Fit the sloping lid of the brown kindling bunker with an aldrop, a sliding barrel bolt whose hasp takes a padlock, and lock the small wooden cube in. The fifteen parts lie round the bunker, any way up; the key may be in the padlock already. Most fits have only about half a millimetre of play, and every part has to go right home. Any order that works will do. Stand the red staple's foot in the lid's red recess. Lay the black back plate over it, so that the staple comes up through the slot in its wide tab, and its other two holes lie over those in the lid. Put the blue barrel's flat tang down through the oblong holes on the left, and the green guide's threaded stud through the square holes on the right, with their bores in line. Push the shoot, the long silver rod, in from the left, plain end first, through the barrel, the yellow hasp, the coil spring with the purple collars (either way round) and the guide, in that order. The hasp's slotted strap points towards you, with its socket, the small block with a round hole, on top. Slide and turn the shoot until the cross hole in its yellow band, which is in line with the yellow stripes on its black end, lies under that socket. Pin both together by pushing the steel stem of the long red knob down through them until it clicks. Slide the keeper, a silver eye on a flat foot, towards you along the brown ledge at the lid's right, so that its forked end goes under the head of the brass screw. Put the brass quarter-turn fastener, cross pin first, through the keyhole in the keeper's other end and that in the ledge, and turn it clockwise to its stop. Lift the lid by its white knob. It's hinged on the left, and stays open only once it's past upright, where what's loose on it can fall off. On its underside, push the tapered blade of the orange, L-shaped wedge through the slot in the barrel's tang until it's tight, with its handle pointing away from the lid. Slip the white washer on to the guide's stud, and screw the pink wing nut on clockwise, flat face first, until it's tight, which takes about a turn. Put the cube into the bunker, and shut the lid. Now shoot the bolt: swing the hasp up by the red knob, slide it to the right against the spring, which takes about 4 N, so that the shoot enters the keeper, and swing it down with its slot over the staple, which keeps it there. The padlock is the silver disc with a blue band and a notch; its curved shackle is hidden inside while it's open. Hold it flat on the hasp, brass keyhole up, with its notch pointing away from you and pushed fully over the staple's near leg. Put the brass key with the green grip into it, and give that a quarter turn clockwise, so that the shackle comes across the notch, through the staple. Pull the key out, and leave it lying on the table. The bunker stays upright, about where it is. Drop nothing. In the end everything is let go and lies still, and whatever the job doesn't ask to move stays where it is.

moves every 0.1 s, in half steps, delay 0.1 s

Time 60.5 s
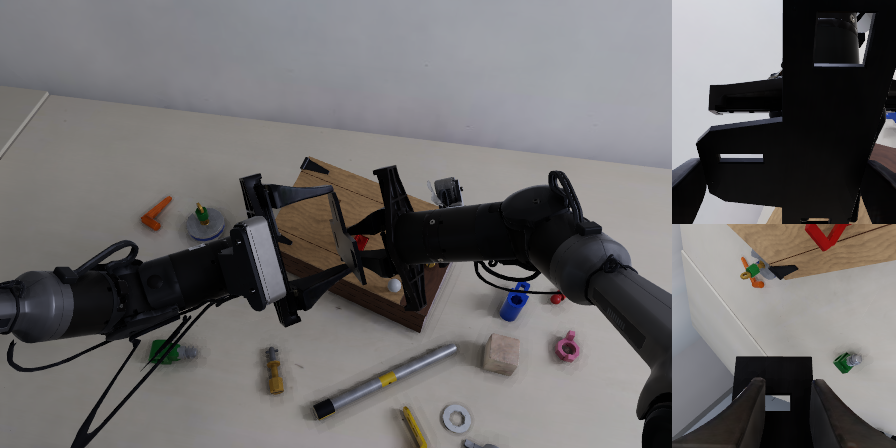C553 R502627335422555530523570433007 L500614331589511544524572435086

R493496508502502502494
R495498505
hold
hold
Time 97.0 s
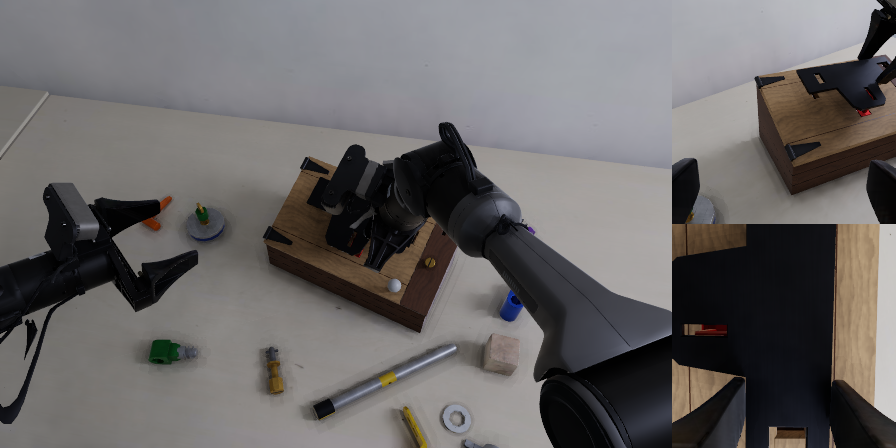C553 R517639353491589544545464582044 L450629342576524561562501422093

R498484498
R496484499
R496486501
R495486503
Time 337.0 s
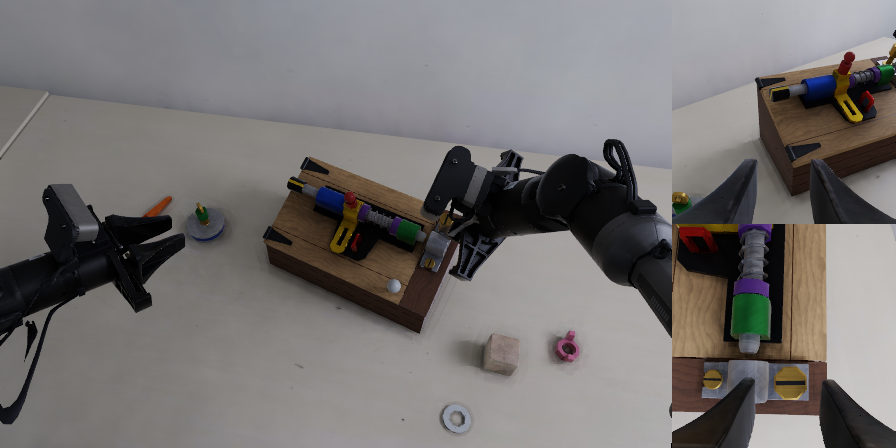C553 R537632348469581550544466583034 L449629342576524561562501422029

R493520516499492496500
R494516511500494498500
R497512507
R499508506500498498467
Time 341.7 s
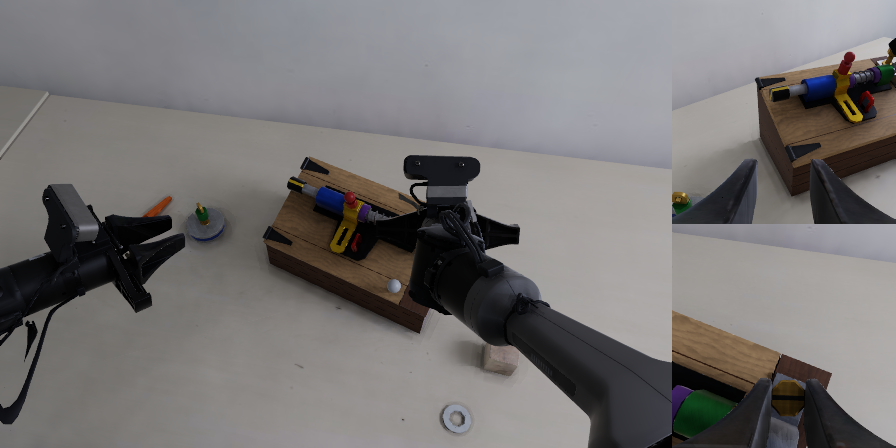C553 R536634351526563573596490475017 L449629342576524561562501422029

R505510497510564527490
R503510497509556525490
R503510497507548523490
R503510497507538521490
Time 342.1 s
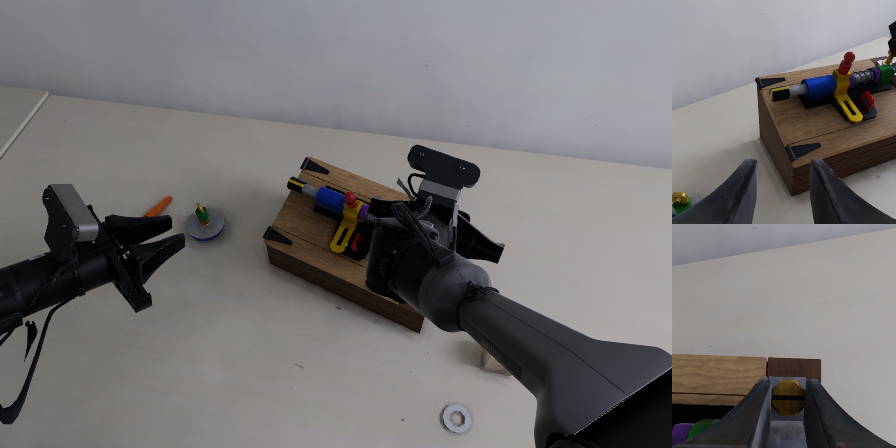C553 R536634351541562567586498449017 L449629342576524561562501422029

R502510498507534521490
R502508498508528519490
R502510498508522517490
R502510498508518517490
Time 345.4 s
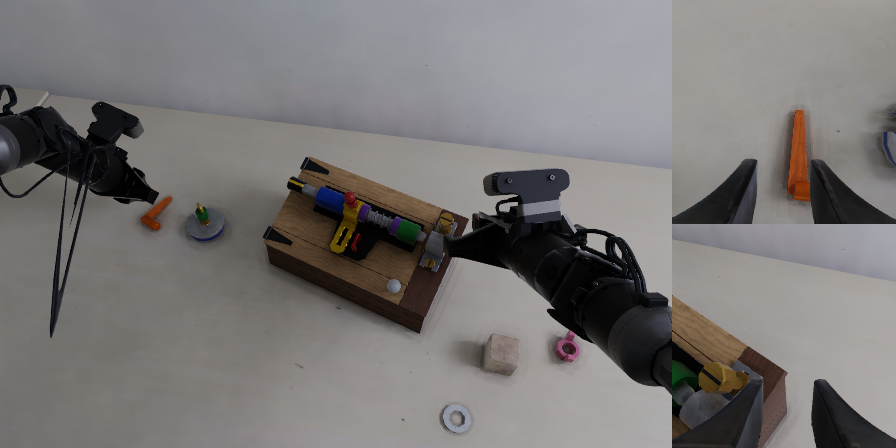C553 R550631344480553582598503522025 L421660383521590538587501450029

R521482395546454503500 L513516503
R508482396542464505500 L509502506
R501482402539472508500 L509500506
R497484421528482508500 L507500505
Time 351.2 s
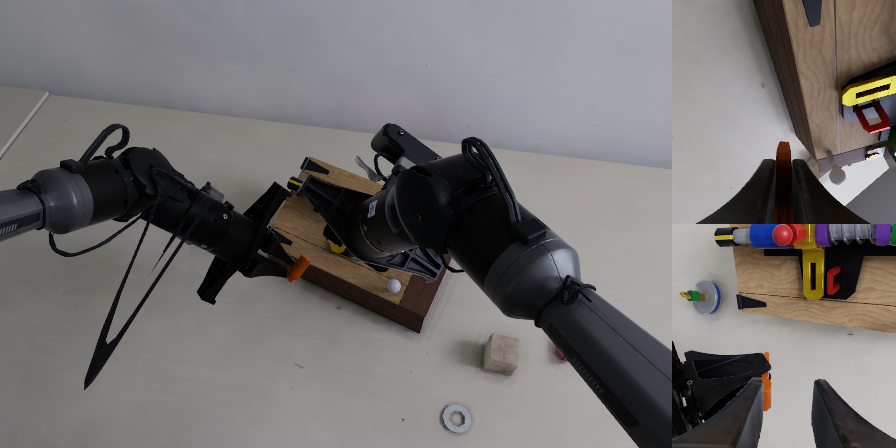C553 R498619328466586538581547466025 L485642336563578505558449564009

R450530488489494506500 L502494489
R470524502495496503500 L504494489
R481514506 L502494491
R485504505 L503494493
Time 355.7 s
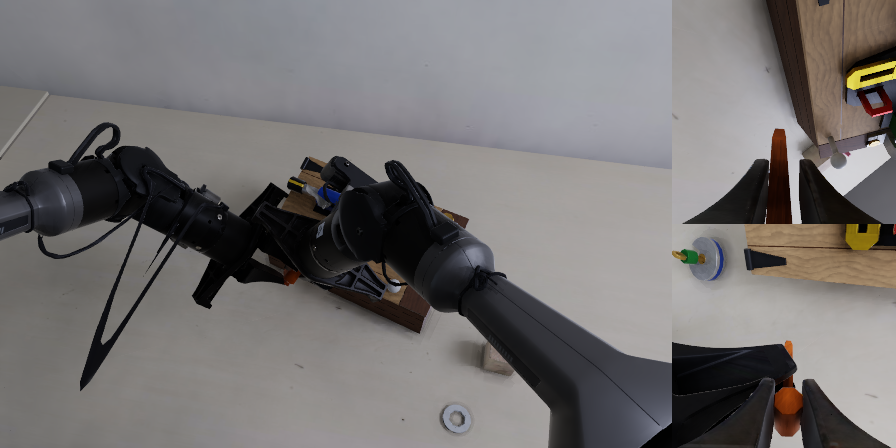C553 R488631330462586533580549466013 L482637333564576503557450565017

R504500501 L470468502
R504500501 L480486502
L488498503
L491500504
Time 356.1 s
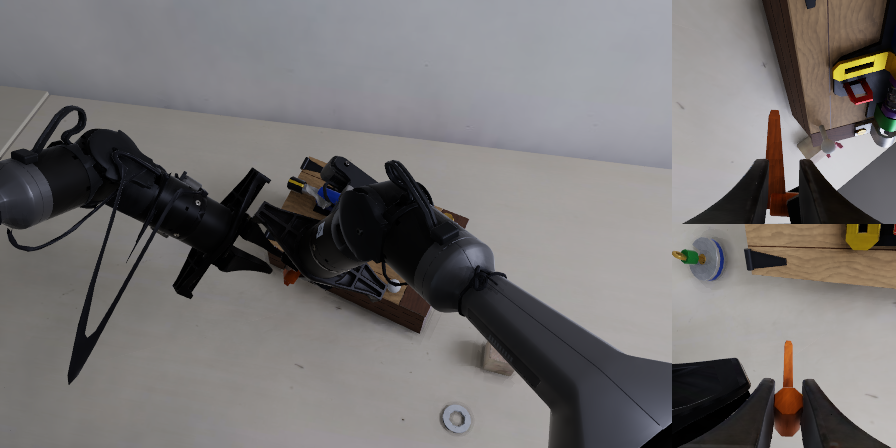C553 R488631330462586533580549466013 L480633334565576503556449565017

L491500504
L491500504
L493500504
L496500501
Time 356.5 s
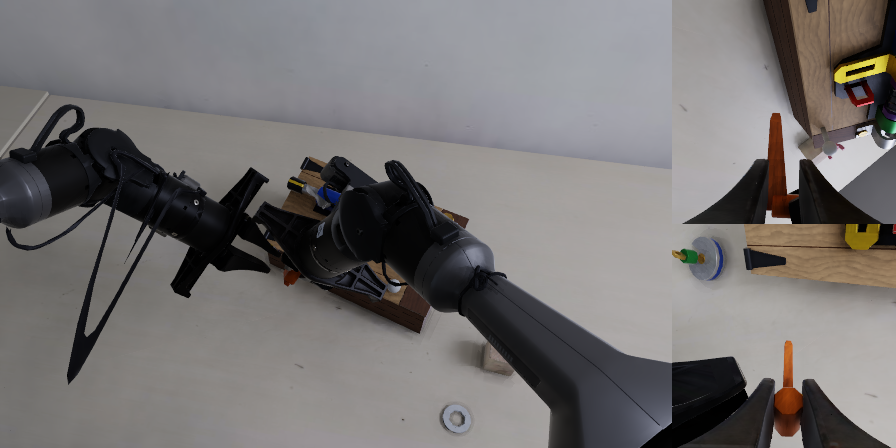C553 R488631330462586533580549466013 L479633334564577504557449565017

hold
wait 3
R518478517512502499490
R536458535522504499490
R575428562542510497490
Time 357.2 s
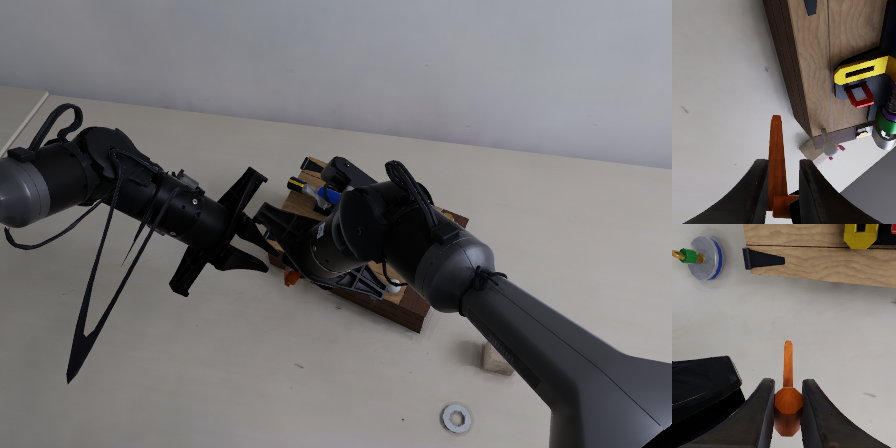C553 R489630331462586535581549467013 L479633334564577504557449564017

R604402586558514496490
R630394593567516488490
R642394590568516483490
R651398576569514477490
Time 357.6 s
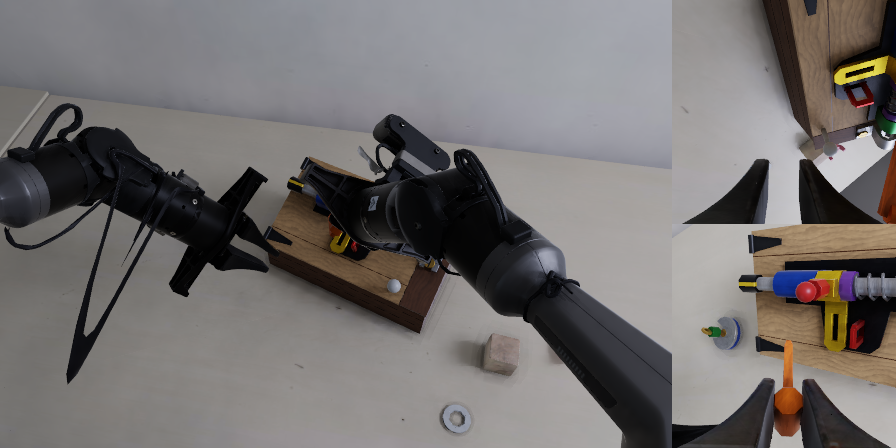C553 R508617344470572562581554476013 L479633334564577504557449564017

R657400565569512471490
R661402547570510463490
R663402535571508458490
R666408510572502446490
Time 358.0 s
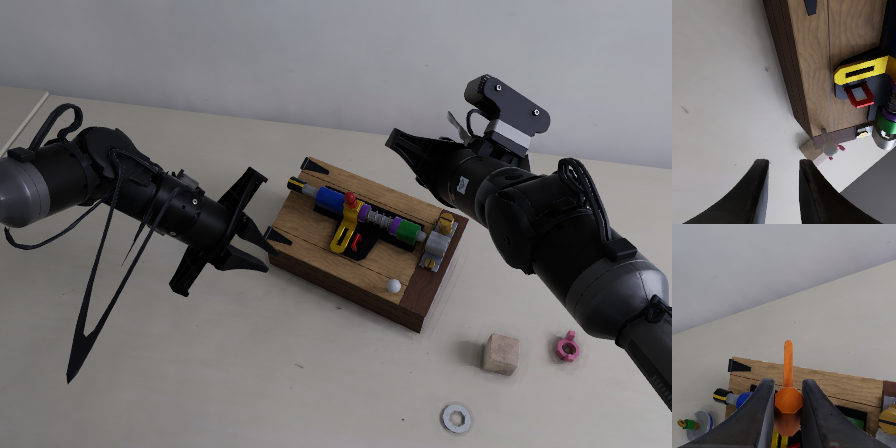C553 R534604352486550585588545487013 L479633334564577504557449564017

R666414491573496437490
R638448458566482427490
R609480434559472420490
R550538410541456432490
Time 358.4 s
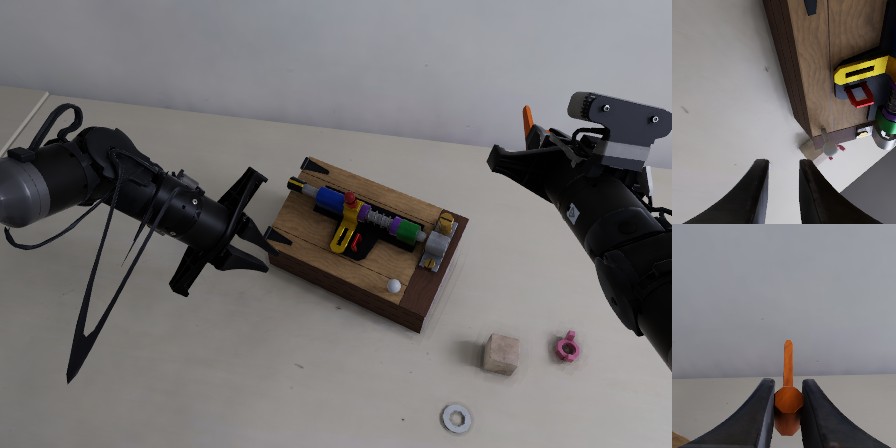C553 R561597348495522597599512503013 L479633334564577504557449564017

R505580397527446445490
R463606395510444469490
R444614400499446486490
R442604418491456504490
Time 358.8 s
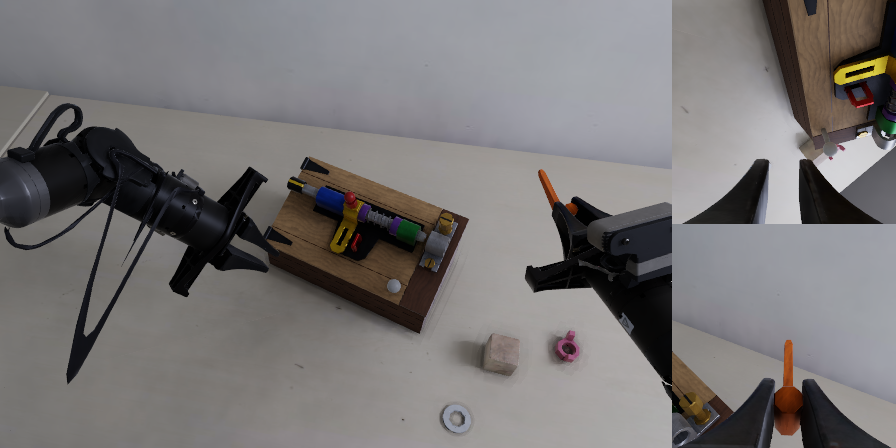C553 R560614331472519594595489530013 L479633334564577504557449564017

R445594432486464511490
R457568450489474515490
R468548464490482512490
R482522481496490509490 L492478500
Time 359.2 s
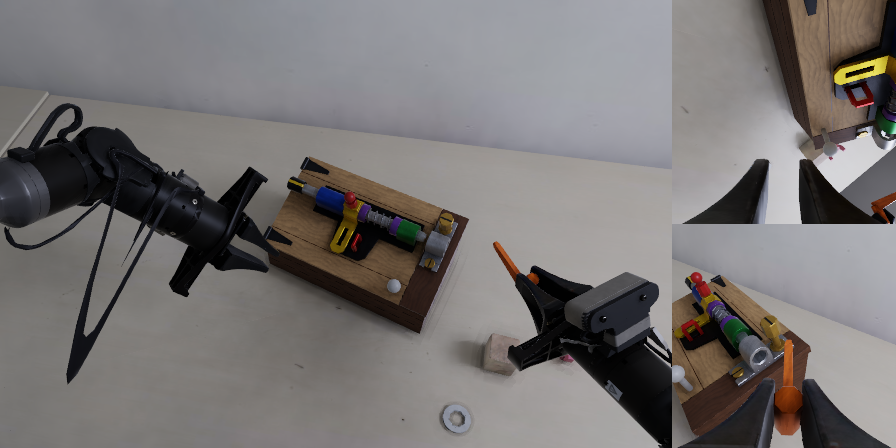C553 R553628322456525587589498546013 L479633334564577504557449564017

R490506492499494506490 L485454497498500502500
R495498497 L522468495496502521519
R495498497 L562494495492502539519
R497496497 L603522492496498550510
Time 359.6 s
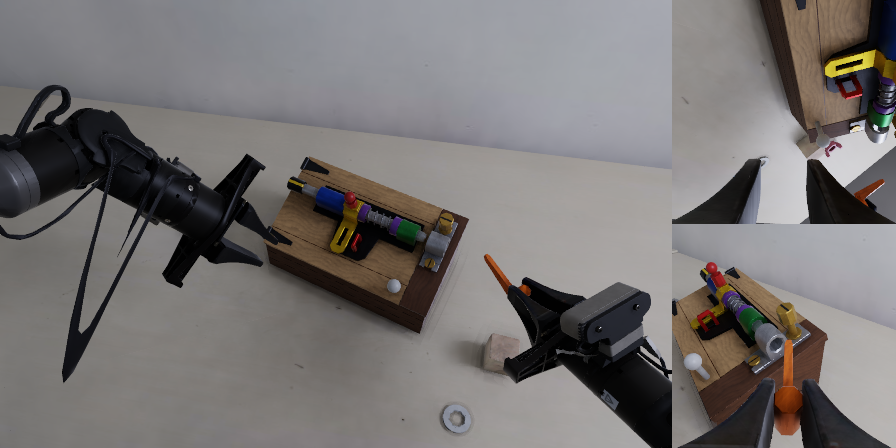C553 R552629321454525585588499547013 L481627334558582504561454564034

R497496497 L621544491501492553500
R498498498 L634546488514484546500
L641540488523478540500
L623540490524478526500
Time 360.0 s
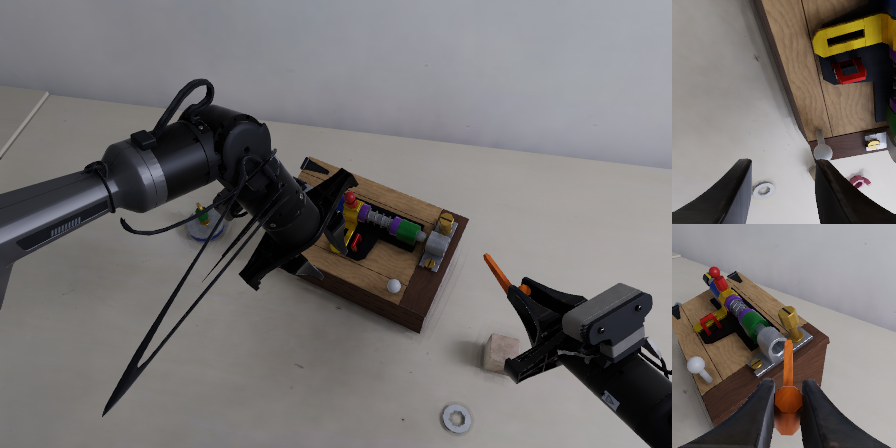C553 R552629321453524585588500548013 L503633332534594510569468566035

L603542492524480515500
L560548502514488509500
L534548513509492504500
L517534515
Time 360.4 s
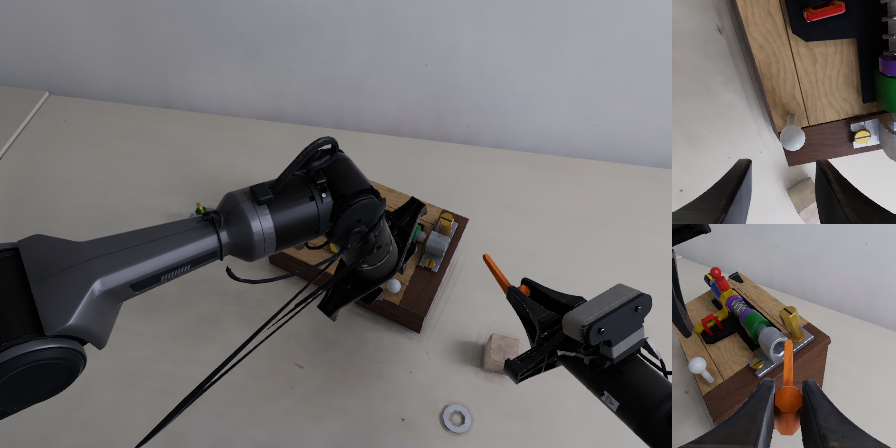C553 R552629321453524585588500548013 L516640330525595520566468568035

L511518512
L508510509
L506508507
L506508507
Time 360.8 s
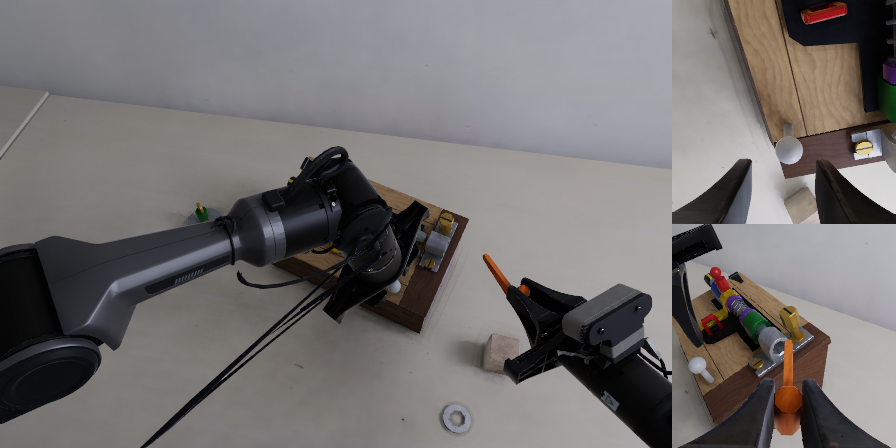C553 R552629321453524585588500548013 L516641331525594521565467568035

L506508507
L505506505
L503504503
hold
hold
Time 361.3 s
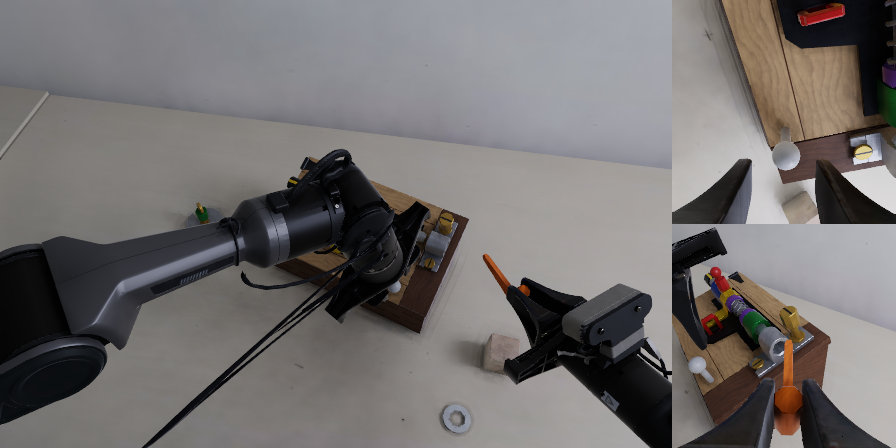C553 R552629321453524585588500548013 L517642331525594522565467568035

hold
hold
L505514503
L508528509
L510536510
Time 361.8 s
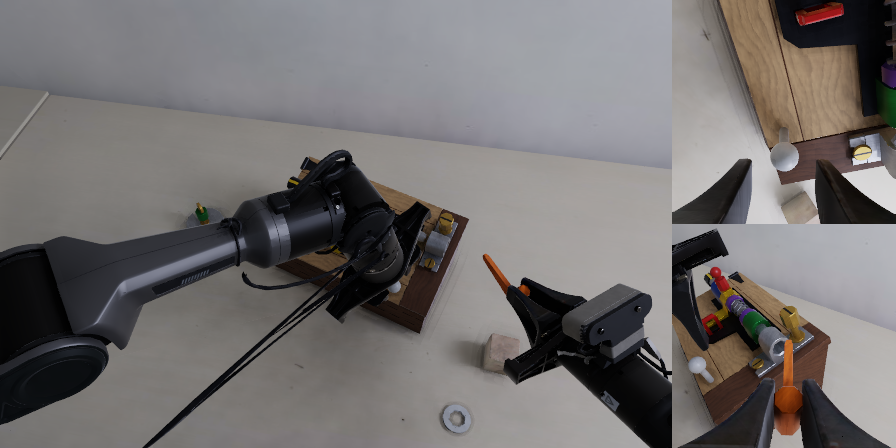C553 R552629321453524585588500548013 L517644332525594522565467568035

L512538510498500500500
L508526507
L505512503
L500500502500500500495
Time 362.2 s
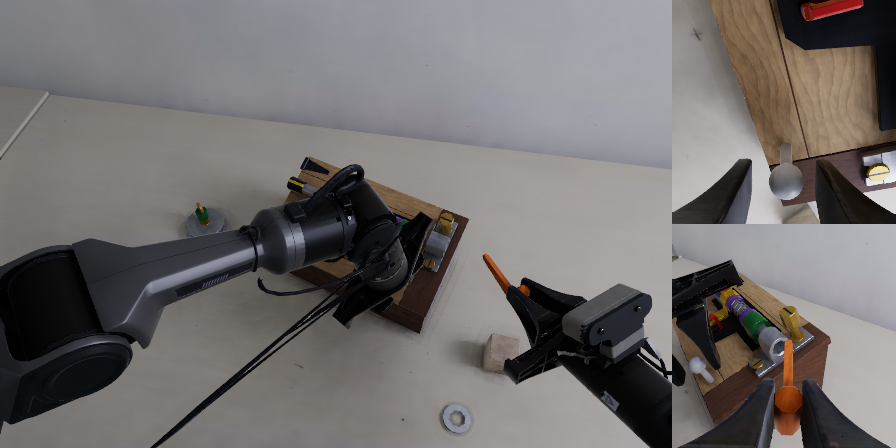C553 R552629321453524585588500548013 L519649333525595521566468568035

L500496502500500500495
L500498500500500500491
L498500500500500500491
L498500500498500500491
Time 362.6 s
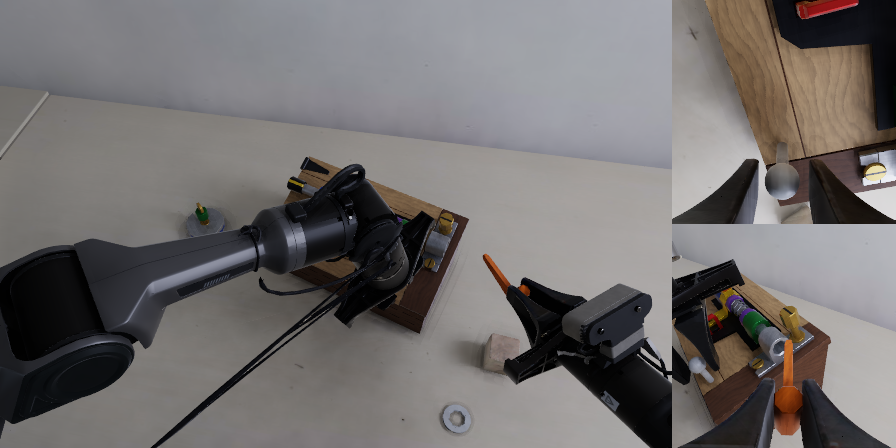C553 R552629321453524585588500548013 L519649333525594522566467568024

L498500500498500500491
L498500500498500500491
L500500500500500500492
L500500500500500500495
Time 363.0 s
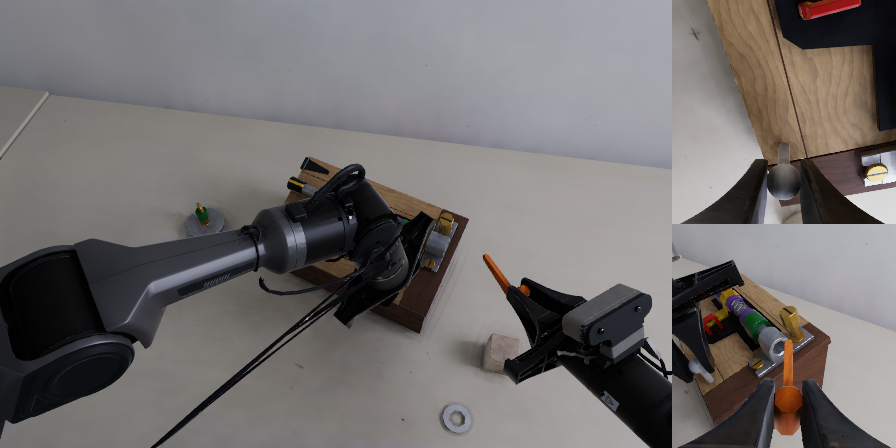C553 R552629321453524585588500548013 L519649333525594521566467568018

L498500500500500500495
L500500500500500500505
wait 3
L493482495499500496500
L488466492501502494500
L473440487501504487500
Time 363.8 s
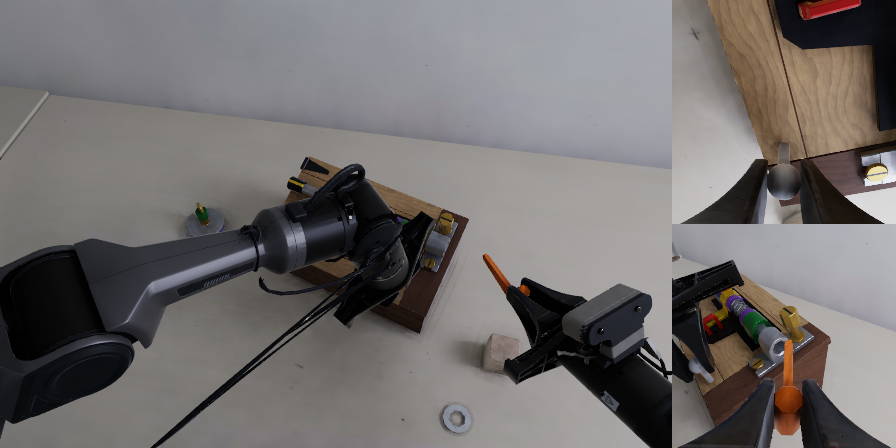C553 R552629321453524585588500548013 L519649333526594521565467568018

L460414484503504485500
L444396485504504481500
L434388490504502479500
L421392496504502479500
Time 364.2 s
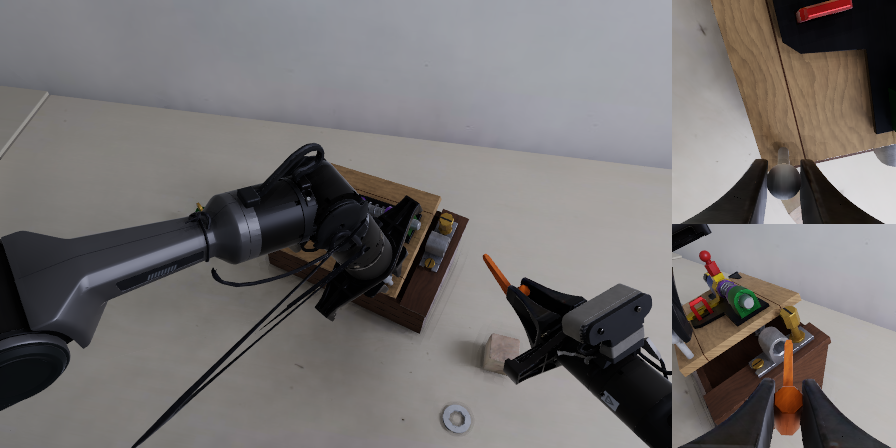C553 R552629321453524585588500548013 L513635330536591521563459566018

L412398500502500479500
L406408510502498479500
L401416515502498479500
L394426523500498480500
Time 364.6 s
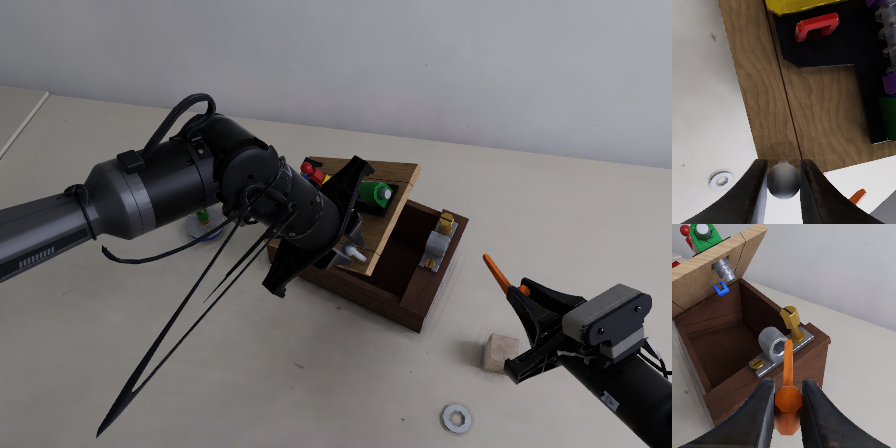C553 R552629321453524585588500548013 L500620331548585521557452566018

L389434528500496480500
L396448530501496484500
L405462533501496485500
L424476528502496489500
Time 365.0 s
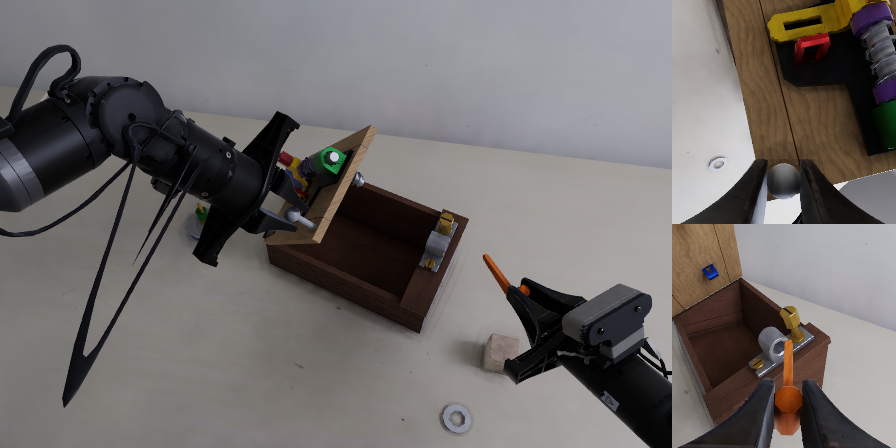C553 R552629321453524585588500548013 L485610335557580520550447568018

L438484526503494493500
L453490520503494497500
L461494517504494499500
L474498512504494501500
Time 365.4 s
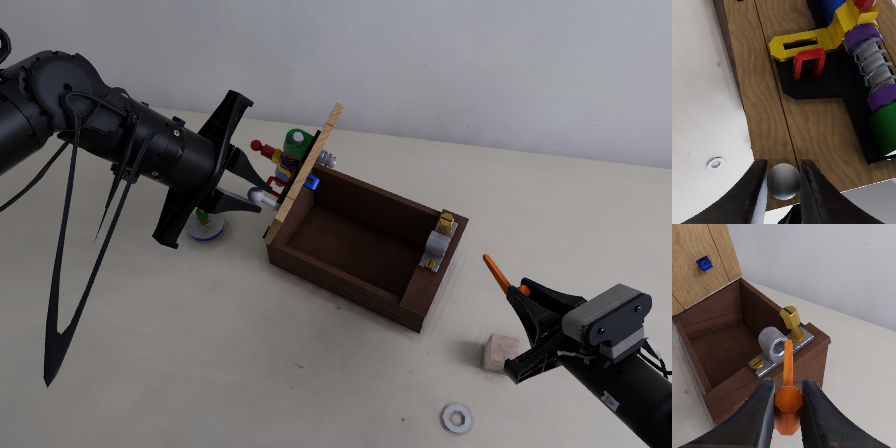C553 R552629321453524585588500548013 L477608338559578522547445569018

L483500508
L489502506
L489502506
L489502504
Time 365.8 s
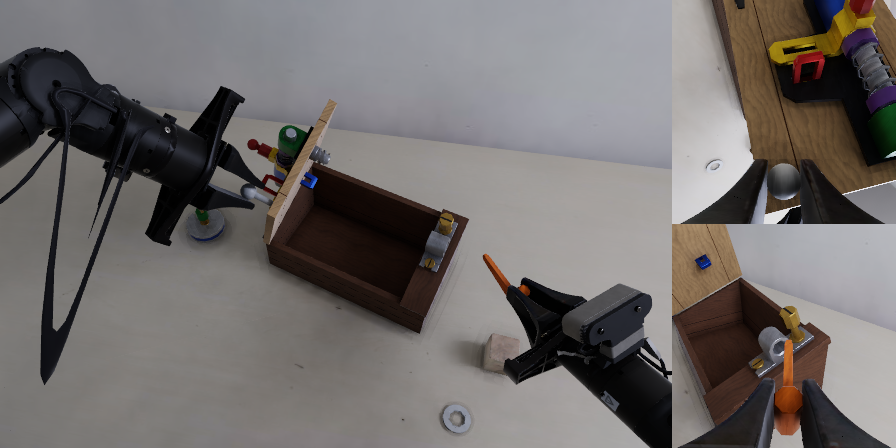C553 R552629321453524585588500548013 L476607339559578522546445569018

L491502504
L495502503
L497502503
hold
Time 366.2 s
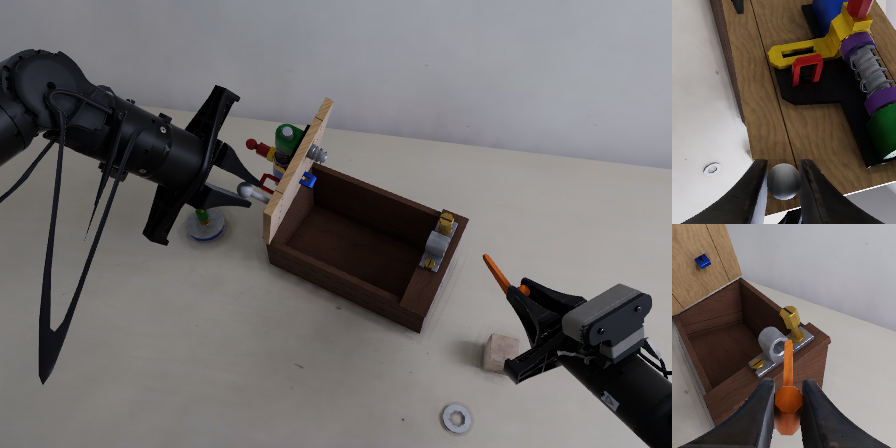C553 R552629321453524585588500548013 L475607339559577524545444569018

hold
R515496521497512503490
R532494542493522508490
R565486582486546521490
R587476612481564535490
R594472623477576554490
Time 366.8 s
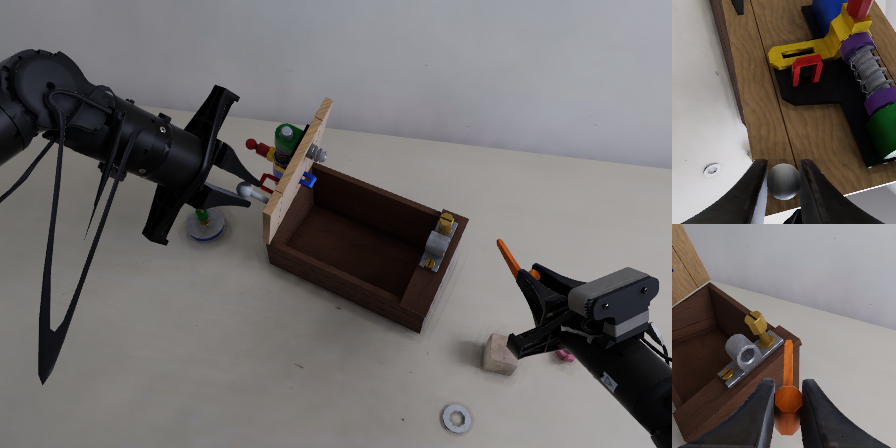C553 R560628331469526591595510530013 L475607339559577524545444569018

R589472620475580567490
R561478602474576581490
R537482586476572587490
R499490570475564593490
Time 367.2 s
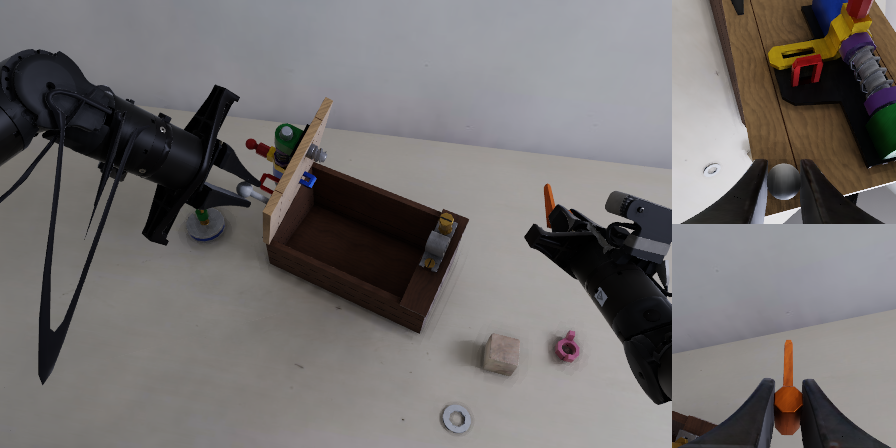C553 R571624349499533594587548484013 L475607339559577524545444569018

R474496559474556598490
R436502544471548602490
R409504536471542604490
R374502525467534605490
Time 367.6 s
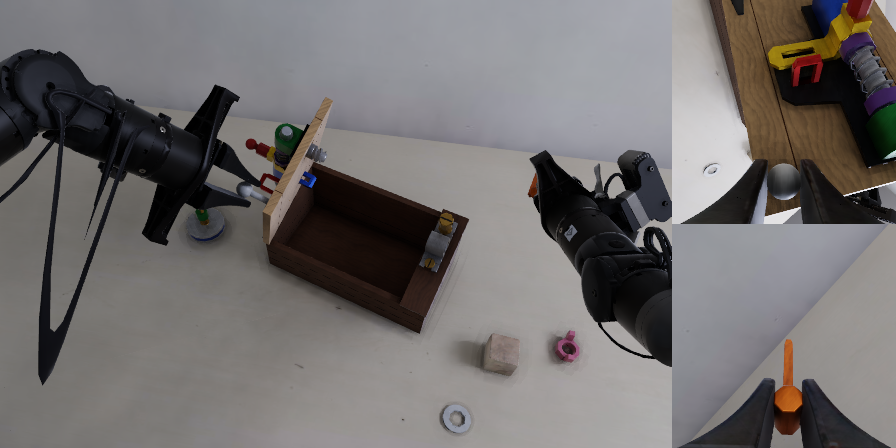C553 R565625357505549587541578454013 L475607339559577524545444569018

R352500517464528608490
R333490503461518603490
R323482493462512598490
R318472482460504590490
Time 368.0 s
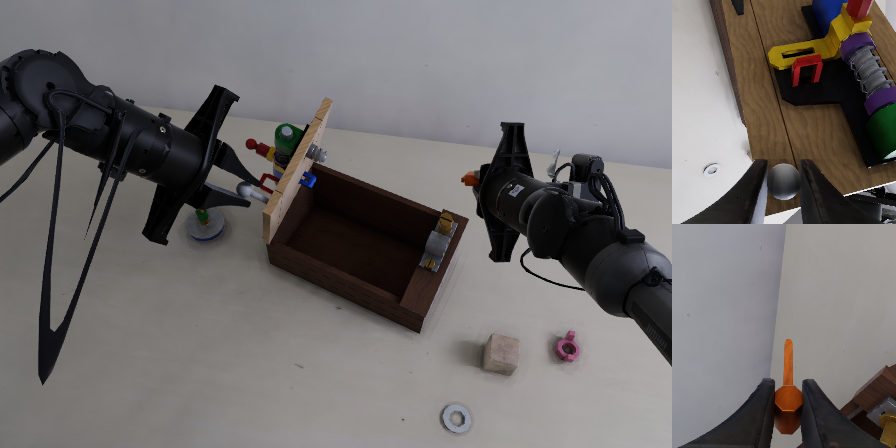C553 R540625359485563576488575436013 L475607339559577524545444569018

R317464476461498586490
R330460469463494575490
R341456464465492567490
R369462469472492551490
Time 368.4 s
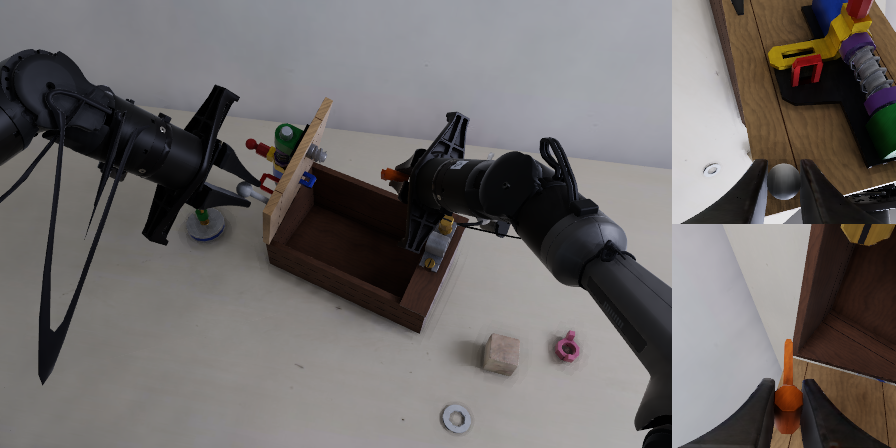C553 R514620356457564563460550423013 L475607339559577524545444569018

R391468476478492540490
R421482492487494523490
R440494507493494514490
R457498509497496507490
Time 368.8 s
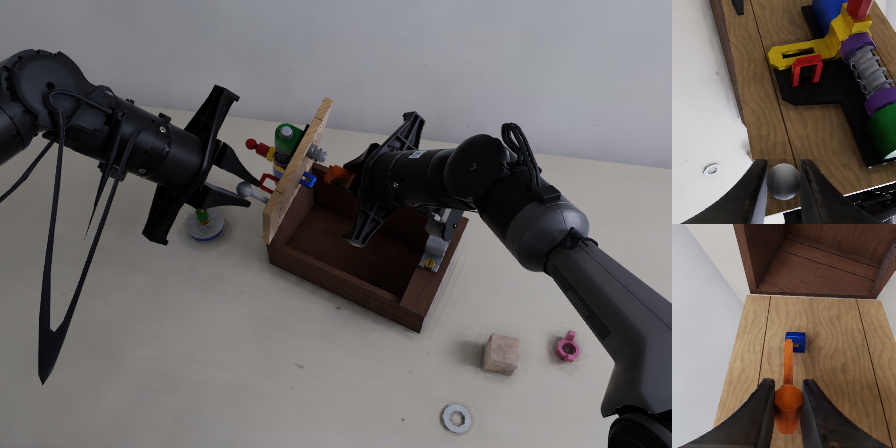C553 R501618355446562557455536418013 L475607339559577524545444569018

R465498508
R474492502
R480488500
R485486499
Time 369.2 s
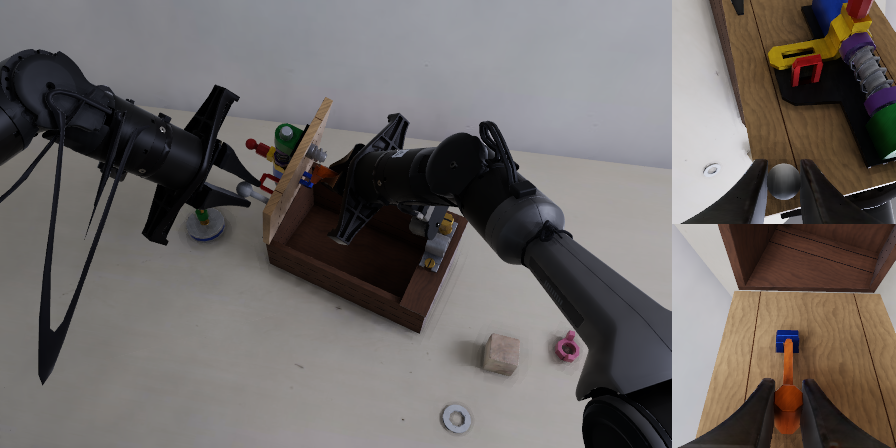C553 R498620356445563556455534417013 L475607339559577524545444569018

R488484501
R488484501
R487484499
R491490498
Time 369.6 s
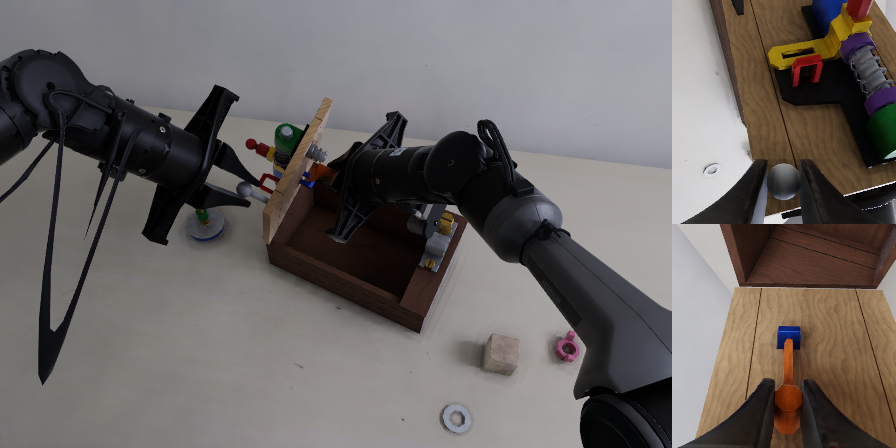C553 R497619356445562556455534418013 L475607339559577524545444569018

R495494497
R498496498
R500496498
hold
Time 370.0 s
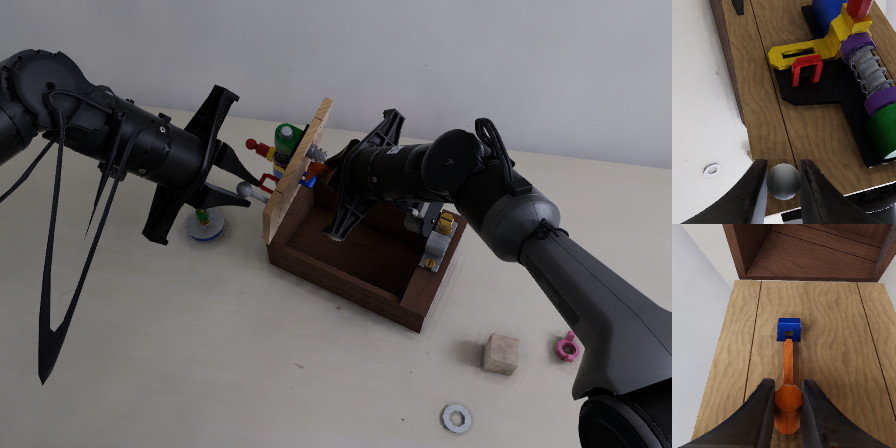C553 R497618356445562556455535418013 L475607339559577524545444569018

hold
hold
hold
hold
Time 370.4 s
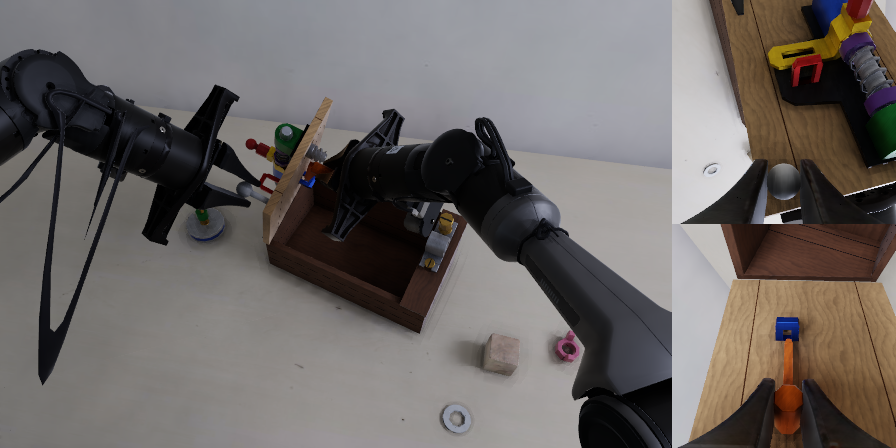C553 R496618356444562556456534417013 L475607339559577524545444569018

hold
R497500503
R495502505
R495504507
R495510507
R497514507
R499514504
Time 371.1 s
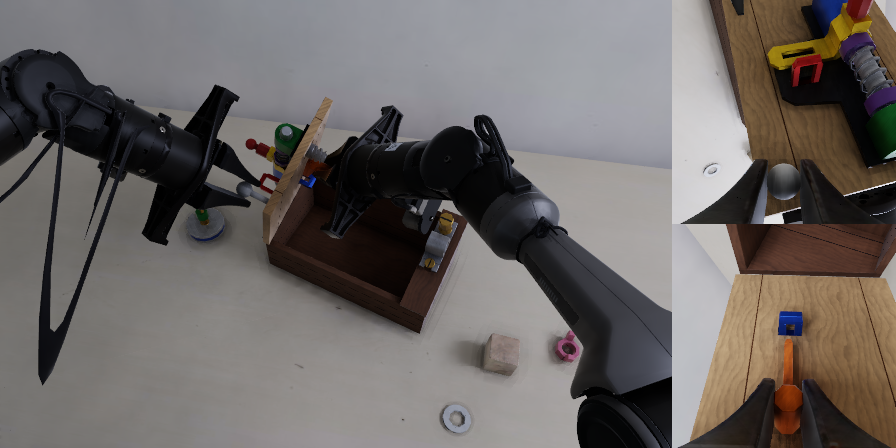C553 R496618357444561556456535417013 L475607339559577524545444569018

R499514504
R499514506
R497516507
R498516509
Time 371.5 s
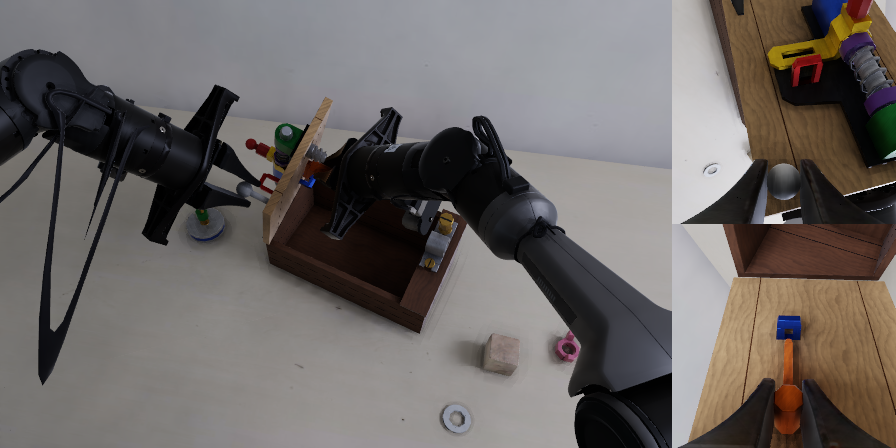C553 R496619357444562555456535417013 L475607339559577524545444569018

R498518511
R496518511
R498514511
R498512511
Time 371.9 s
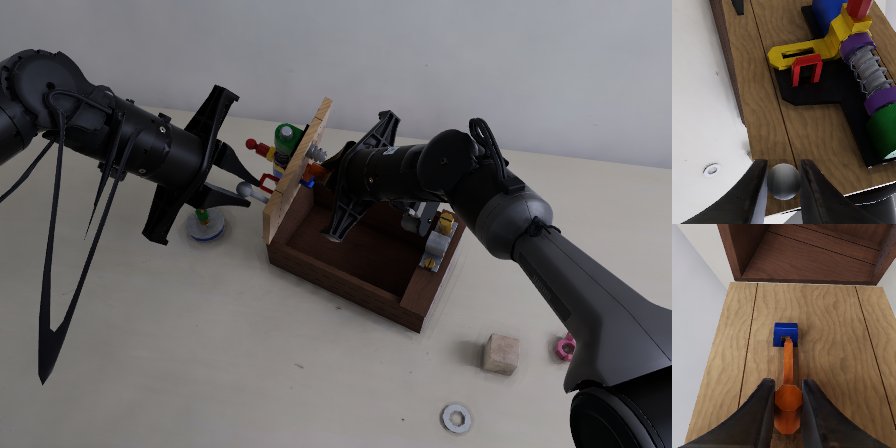C553 R496620357444562555457535417013 L475607339559577524545444569018

R498512509
R499510506
R499508506
R499508506
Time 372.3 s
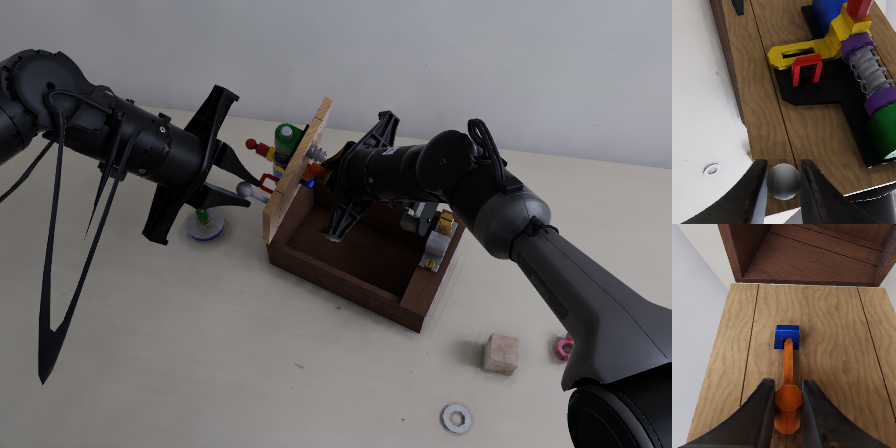C553 R496621358444562555456535417013 L475607339559577524545444569018

R499508504
R498504502
hold
hold
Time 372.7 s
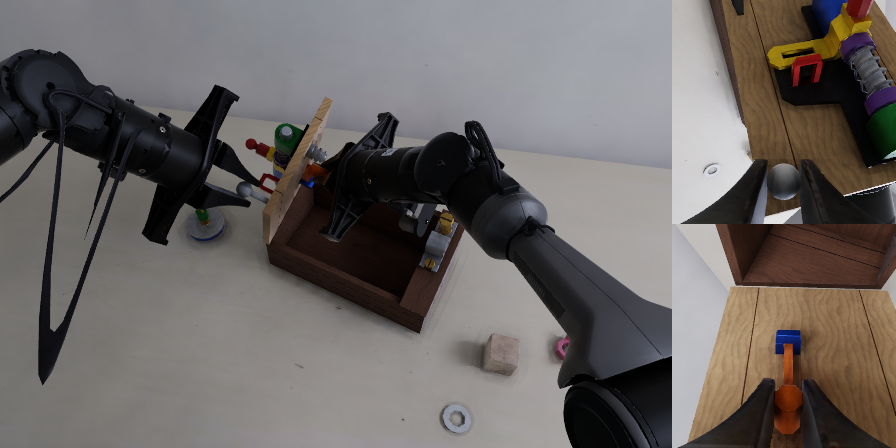C553 R495622358444562556456535417013 L475607339559577524546444569018

hold
R499508504
R498514509
R497520513
R495520515
R495518513
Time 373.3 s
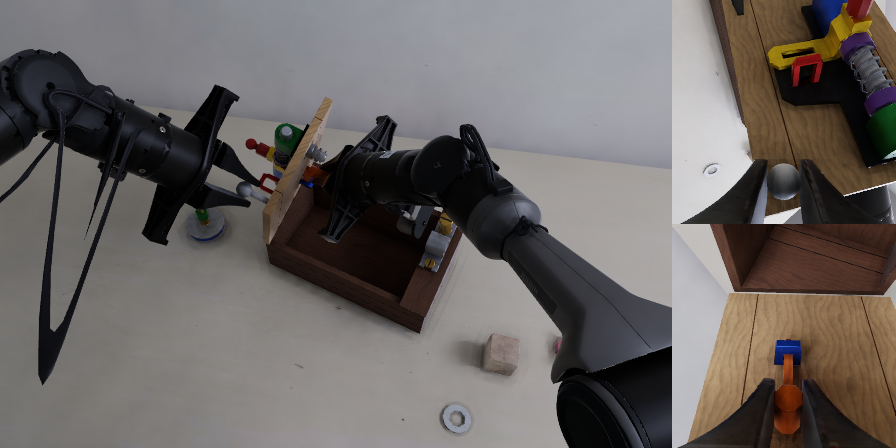C553 R495625360445562555456534417013 L475607339559577524546444569018

R497518513
R503514516503492497490
R510512518505484497490
R504512511505492503490
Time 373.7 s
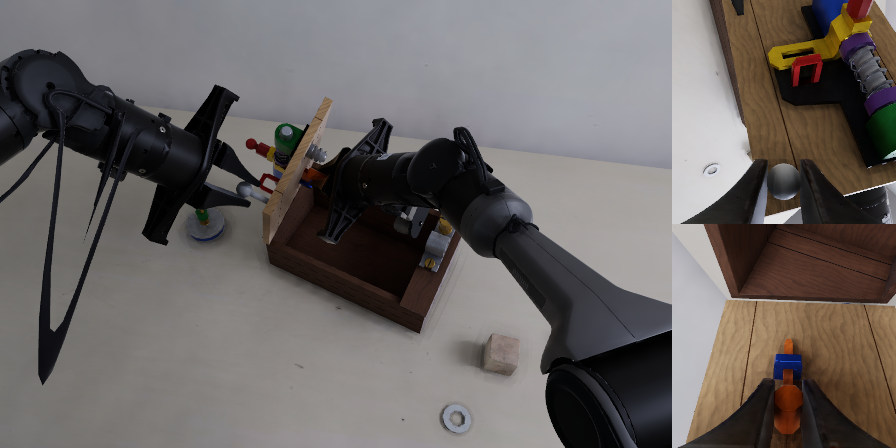C553 R494626361443562554460536416013 L475607339559577524546444569018

R499518504502504508490
R496520501496518509490
R496522501493526506490
R495522503494522501490
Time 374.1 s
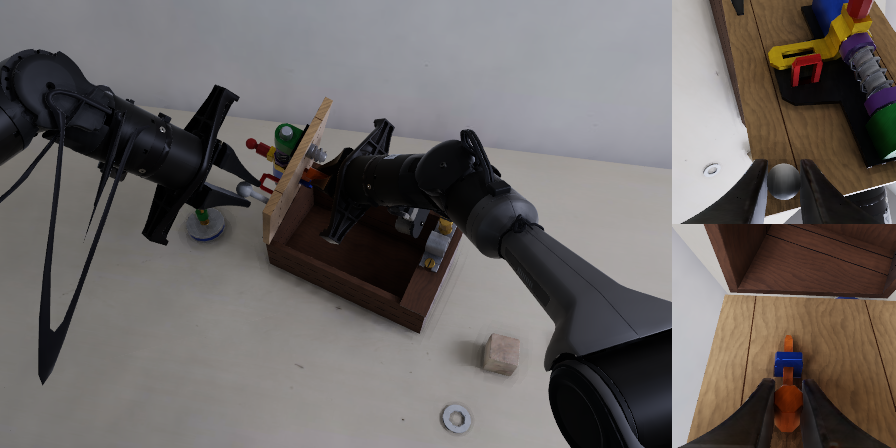C553 R494627361442559556455534418013 L475607339559577524546444569018

R493520504494516499490
R498520511496504493490
R503518516497496488490 L503500497
R504518518497492486490 L505502497
